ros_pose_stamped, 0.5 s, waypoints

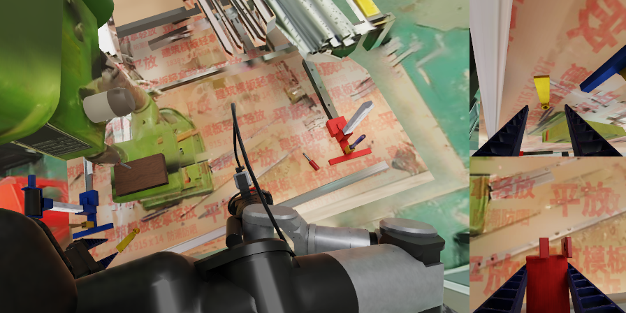R 197 -244 36, 50 -2 -87, -3 -100 1, 52. L 180 228 58, 21 -32 -92, 90 43 5, 53. Camera 74 -247 843, 31 1 -95, -31 -94 -11
right_pose: {position: {x: 0.1969, y: -0.2445, z: 0.0360}, orientation: {x: 0.966, y: -0.013, z: 0.259, w: 0.007}}
right_gripper: {position: 0.0520}
left_pose: {position: {x: 0.1797, y: 0.2284, z: 0.0581}, orientation: {x: 0.528, y: 0.826, z: -0.083, w: 0.178}}
left_gripper: {position: 0.0535}

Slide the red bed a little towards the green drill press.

right_pose: {position: {x: 0.1973, y: -0.2431, z: 0.0352}, orientation: {x: 0.965, y: -0.014, z: 0.261, w: 0.006}}
right_gripper: {position: 0.0113}
left_pose: {position: {x: 0.1803, y: 0.2176, z: 0.0578}, orientation: {x: 0.509, y: 0.837, z: -0.103, w: 0.174}}
left_gripper: {position: 0.0524}
